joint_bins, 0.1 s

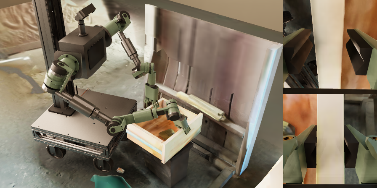R joints 154 -85 -100 -46 42 85 -44, 637 -77 487, 18 43 -88, 92 -39 0, 21. L joints 41 106 -48 -86 -32 119 -141, 371 87 468, 0 1 -100, 91 -41 0, 41. Camera 858 -1476 1714, -28 78 -56, 94 34 0

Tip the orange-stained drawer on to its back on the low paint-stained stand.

128 128 128 128 128 128 128 0 128 128 128 128 128 128 128 142
